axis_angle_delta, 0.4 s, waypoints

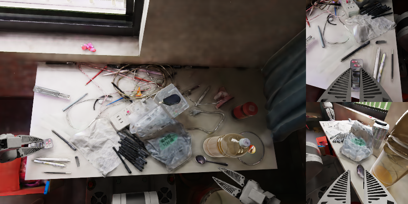R 201 -353 104, 50 61 -61, 83 -54 14, 39. L 359 411 43, 11 -52 -85, -98 -21 0, 22. Camera 300 69 1020, 24 -15 -96, -4 -99 15

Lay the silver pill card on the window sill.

right position: 0.0 0.0 0.0; rotation: 0.26 0.23 -0.94 0.1; gripper: 4.0
left position: 5.8 -0.9 4.3; rotation: -0.57 -0.23 0.79 20.2; gripper: 1.1
